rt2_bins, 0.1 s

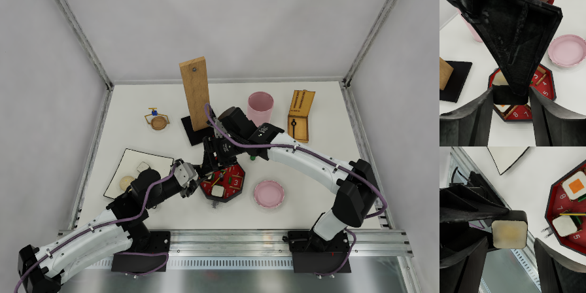R 187 58 218, 4 74 -67, 47 -61 -64, 53. L 175 87 213, 56 -81 -19, -83 -53 -17, 41. Camera -160 2 970, 49 3 -87, 0 -100 -3

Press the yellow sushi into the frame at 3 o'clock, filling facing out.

0 128 128 127 128 128 128 96 128 128 128 128 128 128 255
